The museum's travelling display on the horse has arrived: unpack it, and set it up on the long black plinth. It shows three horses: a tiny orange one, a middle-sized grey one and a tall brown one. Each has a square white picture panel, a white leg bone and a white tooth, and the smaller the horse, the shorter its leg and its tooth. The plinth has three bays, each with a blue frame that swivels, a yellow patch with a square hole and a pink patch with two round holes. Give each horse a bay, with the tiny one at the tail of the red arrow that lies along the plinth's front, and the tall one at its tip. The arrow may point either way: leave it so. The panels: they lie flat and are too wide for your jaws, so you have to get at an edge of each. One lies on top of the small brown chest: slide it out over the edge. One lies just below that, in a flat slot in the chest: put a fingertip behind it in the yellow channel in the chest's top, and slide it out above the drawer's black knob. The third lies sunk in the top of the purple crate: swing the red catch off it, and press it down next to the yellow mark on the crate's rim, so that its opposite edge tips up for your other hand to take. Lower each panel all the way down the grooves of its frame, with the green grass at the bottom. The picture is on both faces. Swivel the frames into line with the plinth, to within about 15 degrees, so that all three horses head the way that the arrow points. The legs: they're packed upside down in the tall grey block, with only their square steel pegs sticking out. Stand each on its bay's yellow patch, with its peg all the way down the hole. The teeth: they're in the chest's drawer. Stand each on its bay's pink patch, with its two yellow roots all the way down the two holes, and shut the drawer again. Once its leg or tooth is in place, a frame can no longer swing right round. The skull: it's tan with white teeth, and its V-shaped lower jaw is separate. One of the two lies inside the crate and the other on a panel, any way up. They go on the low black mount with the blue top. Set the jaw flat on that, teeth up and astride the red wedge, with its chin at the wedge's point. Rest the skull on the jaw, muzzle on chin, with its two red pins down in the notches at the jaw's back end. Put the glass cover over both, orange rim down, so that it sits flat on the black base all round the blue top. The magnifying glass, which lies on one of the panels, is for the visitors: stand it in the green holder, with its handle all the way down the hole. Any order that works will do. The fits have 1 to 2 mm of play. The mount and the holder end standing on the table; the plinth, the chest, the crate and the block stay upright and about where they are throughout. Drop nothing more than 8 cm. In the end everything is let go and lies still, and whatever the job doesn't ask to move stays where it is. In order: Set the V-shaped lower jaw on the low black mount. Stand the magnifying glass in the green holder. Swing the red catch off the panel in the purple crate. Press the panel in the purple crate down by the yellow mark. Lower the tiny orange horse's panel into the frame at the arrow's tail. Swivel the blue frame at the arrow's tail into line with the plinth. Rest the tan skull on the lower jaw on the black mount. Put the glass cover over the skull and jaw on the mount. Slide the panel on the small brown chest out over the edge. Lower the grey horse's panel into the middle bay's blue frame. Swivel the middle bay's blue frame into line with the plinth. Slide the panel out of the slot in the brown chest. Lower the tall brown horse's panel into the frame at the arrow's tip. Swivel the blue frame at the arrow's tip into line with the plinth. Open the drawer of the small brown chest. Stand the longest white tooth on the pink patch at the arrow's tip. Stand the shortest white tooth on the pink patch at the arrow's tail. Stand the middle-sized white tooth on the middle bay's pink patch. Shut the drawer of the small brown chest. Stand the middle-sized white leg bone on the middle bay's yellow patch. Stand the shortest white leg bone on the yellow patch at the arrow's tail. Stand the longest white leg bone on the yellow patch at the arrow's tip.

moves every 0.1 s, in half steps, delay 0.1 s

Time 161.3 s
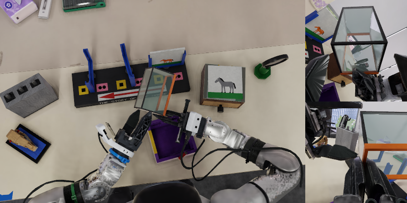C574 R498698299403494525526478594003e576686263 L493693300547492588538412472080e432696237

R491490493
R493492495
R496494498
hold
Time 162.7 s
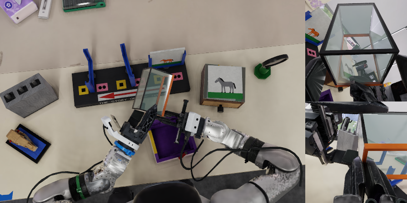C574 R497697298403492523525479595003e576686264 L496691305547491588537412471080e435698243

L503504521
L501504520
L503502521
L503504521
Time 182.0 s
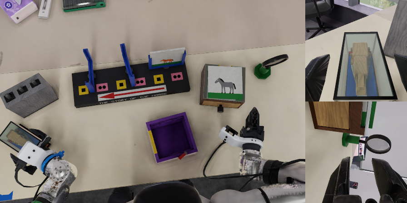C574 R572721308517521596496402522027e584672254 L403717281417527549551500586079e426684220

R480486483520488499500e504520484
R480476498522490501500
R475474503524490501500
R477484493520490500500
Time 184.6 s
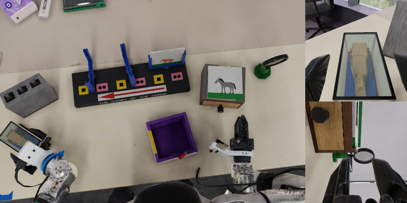C574 R563719305504500600498400500027e584681250 L403717282417527550551500586079e427686219

R503500525
R501500522
R501500522e498510498
R500500520e498510498
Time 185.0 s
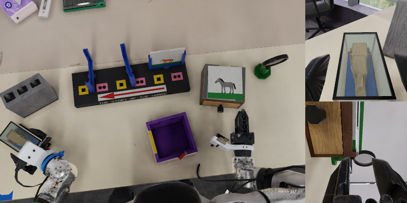C574 R563720308503500600498400500027e583681251 L403717282417527550551500586079e427686219

R501494522
R501494524
R502496518
R501498512
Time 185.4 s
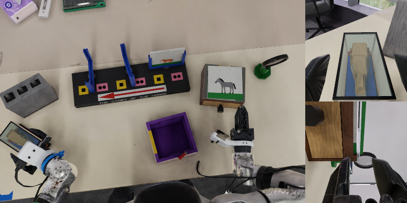C574 R563720311503500600498400500027e583682251 L403717282417527550551500586079e427686219

R499498506
R499496506502502500472
R499496506502502500472
R499496506502502500485
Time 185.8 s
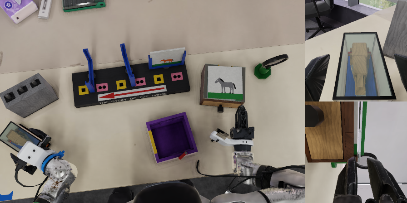C574 R563720312503500600498400500007e583682251 L403717282417527550551500586079e427686219

hold
hold
hold
hold
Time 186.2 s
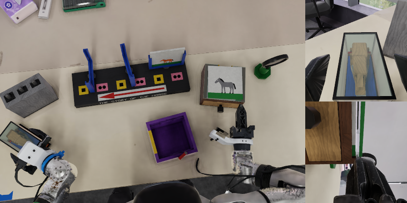C574 R563719312504499600498400499000e583683252 L403717282417527550551500586079e427686219

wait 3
R500500500500500500529
R500500498500500500529
R500500500500500500520
hold
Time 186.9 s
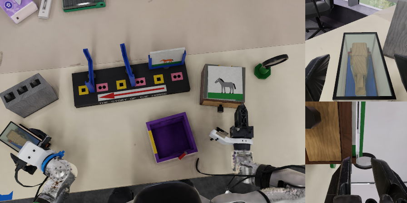C574 R563719312504499600498400499026e583683252 L403717282417527550551500586079e427686219

hold
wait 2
R501500478
R499502460
R497500459
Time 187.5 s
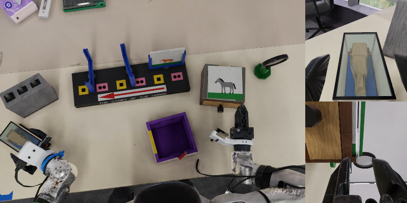C574 R564720311504499600498400499027e583683251 L403717282417527550551500586079e427686219

R496498465
R498500468
R498502468
R499502474
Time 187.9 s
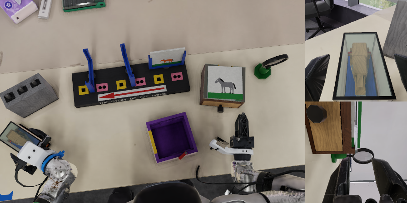C574 R563719305504498600498400498027e584682249 L403717282417527550551500586079e427686219

R499502478
R500504484e505502478
R493504489e502508480
R484494498
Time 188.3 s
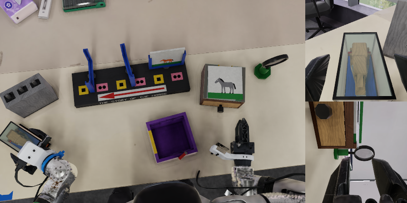C574 R564720301505500600498400500027e584683247 L403717282417527550551500586079e427686219

R477492503
R484498500
R490500499
R494500497
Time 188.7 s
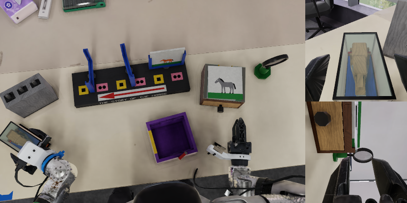C574 R561719302505499600498400499027e584685246 L403717282417527550551500586079e427686219

R496502498
R496502498
R496502498
R496502498
R497502496
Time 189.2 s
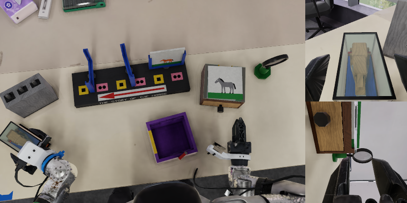C574 R561719302505498600498400499027e584685246 L403717282417527550551500586079e427686219

hold
hold
hold
hold
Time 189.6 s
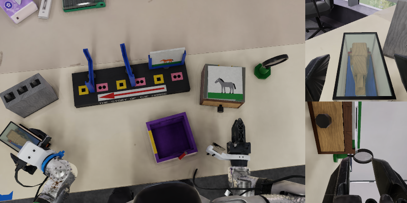C574 R561720301504499600498400499027e584685246 L403717282417527550551500586080e427686219

R502500518
R502498532
R505500539
R504500531
R505500527
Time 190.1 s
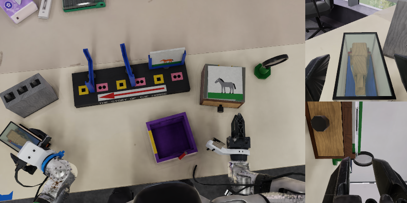C574 R561720306504499600498400499027e583685247 L403717282417527550551500586080e427686219

R503498525
R503498523
R503496521
R503496521
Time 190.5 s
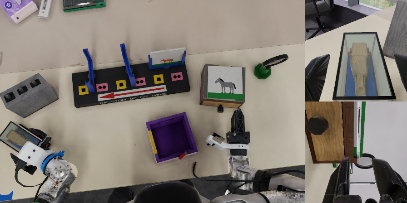C574 R561720309504500600498400500027e583685249 L403717282417527550551500586080e427686219

R503494523
R504494519
R502494512
R503496508
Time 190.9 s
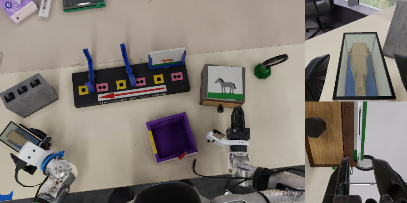C574 R561720311504500600498400500027e583685250 L403717282417527550551500586080e427686219

R503494506502500500472
R503494506502500500472
R501494506502500500485
R503494506
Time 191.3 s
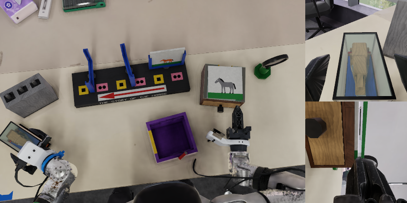C574 R561720312503500600499400500000e583685250 L403717282417527550551500586080e427686219

R501496504
hold
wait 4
R500500500500500500529
R500500500500500500529
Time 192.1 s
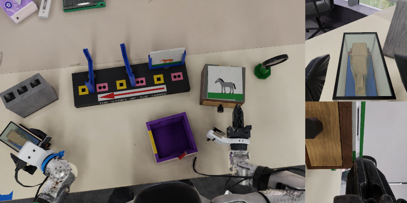C574 R561720312504499600498400500004e583685250 L403717282417527550551500586080e427686219

R500500500500500500520
hold
hold
hold
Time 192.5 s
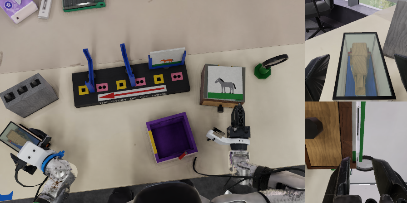C574 R561720312504499600498400500027e583685250 L403717282417527550551500586080e427686219

hold
R500500482
R500500468
R497500459
R497500473
R497502477
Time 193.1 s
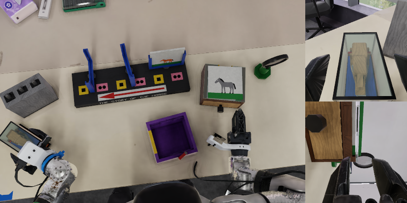C574 R561719308504499600498400499027e583685248 L403717282417527550551500586080e427686219

R499502478
R499504476
R499504478
R499506478
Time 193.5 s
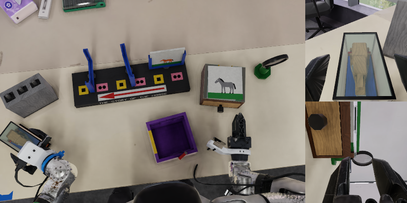C574 R561719305504498600498400498027e584684247 L403717282417527550551500586080e427686219

R499506478
R499506478
R498506484
R499506490e501502488
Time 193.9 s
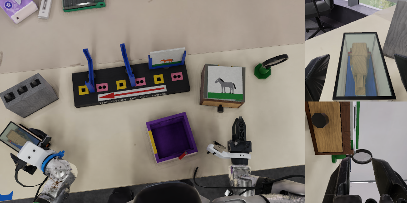C574 R561719302504498600498400498027e584684246 L403717282417527550551500586080e427686219

R499506494
R496502498
R496500498
R497504496
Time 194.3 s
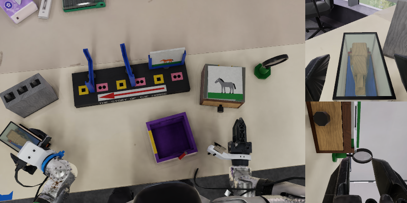C574 R561719302504499600498400499027e584684245 L403717282417527550551500586080e427686219

R499504496
R499504496
R500504498
hold
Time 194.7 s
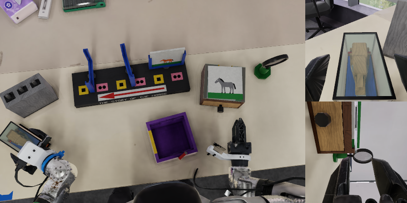C574 R561719301504499600498400499027e584685245 L403717282417527550551500586080e427686219

hold
hold
hold
R502500518
R502498532
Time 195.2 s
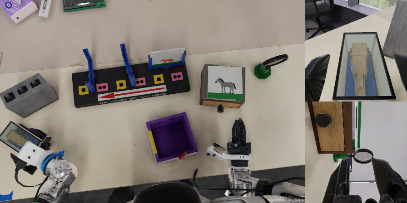C574 R561720301504499600498400499027e584685245 L403717282417527550551500586080e427686219

R503498539
R504498531
R503498527
R503496523
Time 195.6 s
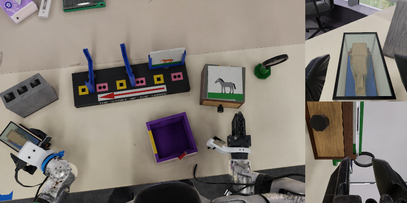C574 R561720307503500600498400500027e584685247 L403717282417527550551500586080e427686219

R503496523
R503496523
R503496523
R501496520
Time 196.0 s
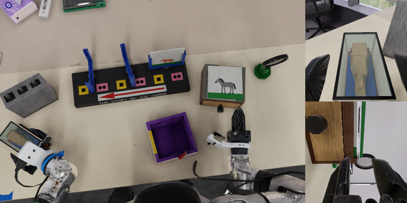C574 R561720310503500600498400500027e583685248 L403717282417527550551500586080e427686219

R502494516
R501494512
R501494508
R501492506504500499472
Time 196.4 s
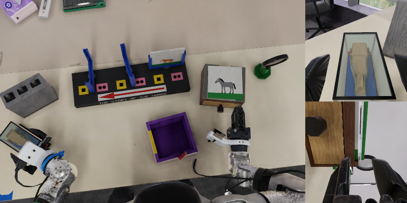C574 R561720312503501600498400501027e583685249 L403717282417527550551500586080e427686219

R501492506504500499472
R501492506502500498486
R501494504
R502496502
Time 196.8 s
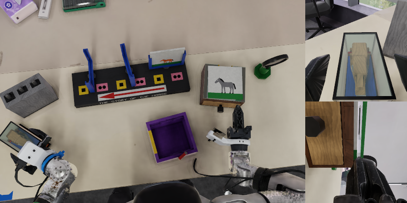C574 R561720312503500600498400500000e583685249 L403717282417527550551500586080e427686219

hold
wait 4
R500500500500500500529
R500500500500500500529
R500500500500500500520
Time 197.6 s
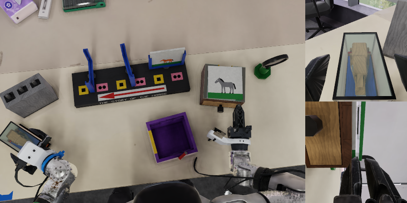C574 R561719312503499600497400500016e583685249 L403717282417527550551500586080e427686219

hold
hold
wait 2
R498500482
R498502468
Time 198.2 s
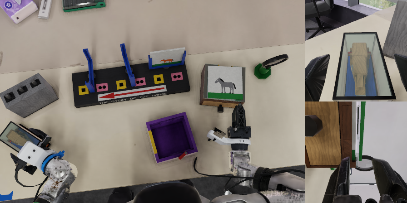C574 R561719312503499600497400499027e583685249 L403717282417527550551500586080e427686219

R499502460
R499500476
R499500480
R499502480
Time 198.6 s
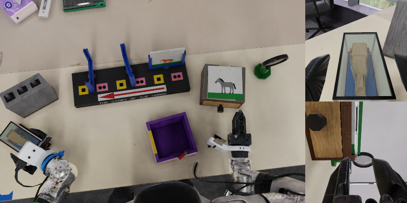C574 R561719307503499600497400499027e584685247 L403717282417527550551500586080e427686219

R499504476
R499504478
R501506478
R501506478
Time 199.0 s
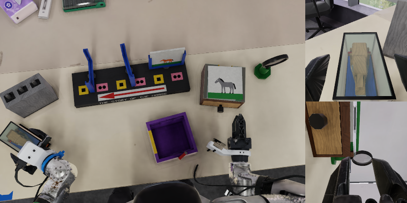C574 R561719304503498600497400498027e584685246 L403717282417527550551500586080e427686219

R500506480
R498506486
R499506490
R499506492
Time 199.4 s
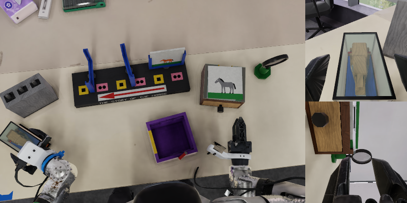C574 R561719302504498600497400498027e584684245 L403717282417527550551500586080e427686219

R499508494
R499508494
R501508494
R500506496
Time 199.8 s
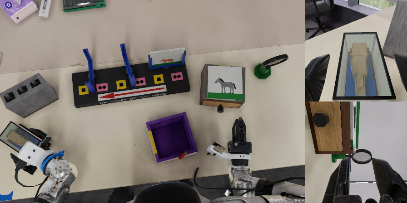C574 R561719302503498600497400499027e584684245 L403717282417527550551500586080e427686219

R500504498
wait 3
R500500516
R500500532
R501500538
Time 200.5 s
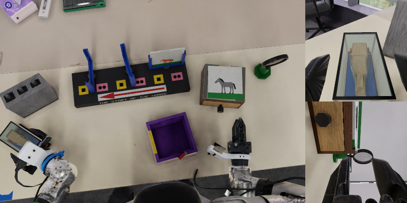C574 R561719303503499600497400499027e584685245 L403717282417527550551500586080e427686219

R502500531
R503498525
R501496522
R501496522
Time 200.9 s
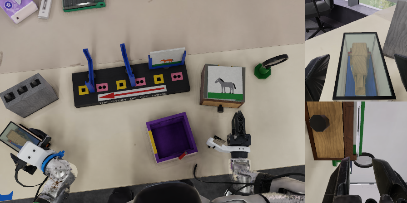C574 R561720307503500600497400500027e583685247 L403717282417527550551500586080e427686219

R501496522
R501496522
R501496520
R502496516
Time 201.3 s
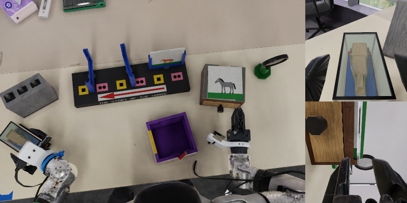C574 R561720310503500600497400500027e583685249 L403717282417527550551500586080e427686219

R501494510
R501494508
R499492506504500502472
R499492506504500502472
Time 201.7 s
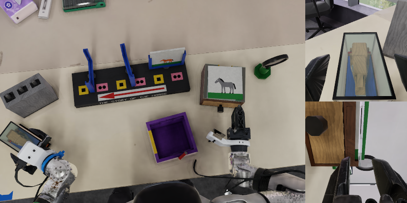C574 R561720311503501600497400501021e583686249 L403717282417527550551500586080e427686219

R499492506504500500485
R501494504
R502496502
hold
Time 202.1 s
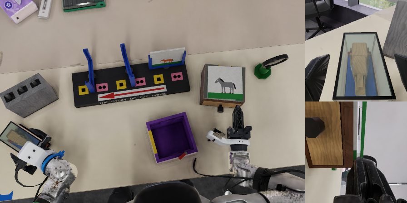C574 R561720312503499600498400499000e583686249 L403717282417527550551500586080e427686219

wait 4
R500500500500500500529
R500500500500500500529
R500500500500500500520
hold
hold
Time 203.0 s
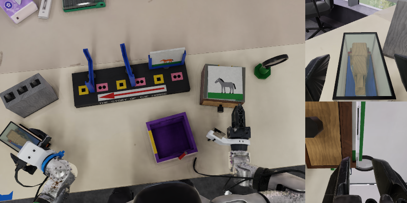C574 R561719312503499600498400499027e583686249 L403717282417527550551500586080e427686219

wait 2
R498500482
R498500468
R497500461
R497500475
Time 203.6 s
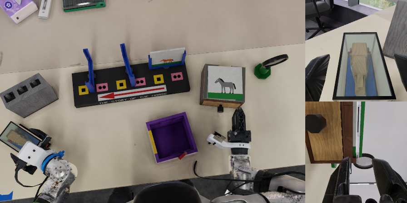C574 R561720309503499600497400499027e583685248 L403717282417527550551500586080e427686219

R497500479
R497502479
R497502477
R499504480
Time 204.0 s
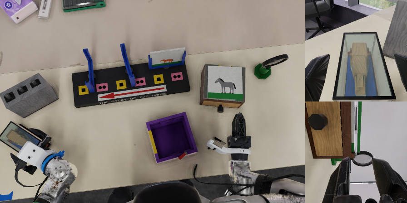C574 R561719305504498600498400498027e584685246 L403717282417527550551500586080e427686219

R499504480
R499504480
R497504479
R496504485
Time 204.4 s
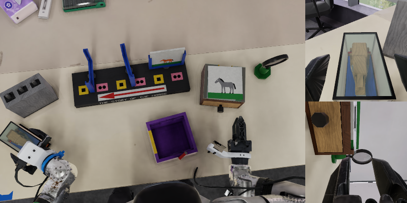C574 R561719302504498600498400498027e584685245 L403717282417527550551500586080e427686219

R497506492
R497506496
R499506496
R499506496
R499506496
R499506496
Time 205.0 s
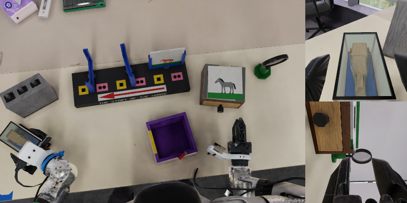C574 R561719301504498600497400498027e584685245 L403717282417527550551500586080e427686219

R499504496
hold
hold
hold
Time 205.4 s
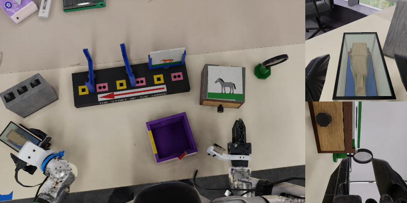C574 R561720301503499600498400499027e584685245 L403717282417527550551500586080e427686219

hold
R500500518
R502498532
R503500539
R506500531
R505500527
